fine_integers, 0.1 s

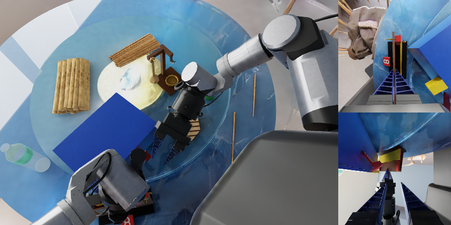R 306 -78 148, -12 85 -51, -97 -20 -11, 40. L 314 108 91, 9 26 -96, 81 -58 -8, 5. Camera 161 37 825, 31 -34 -89, -74 -67 0
30595,-7830,14774,-17932,13639,9136,4018,31371,10831,9112,-26141,-13290,-2998,505

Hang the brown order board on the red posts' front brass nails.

30731,-7631,14812,-17118,14527,9794,3480,31374,10826,9109,-26136,-13269,-3005,2164
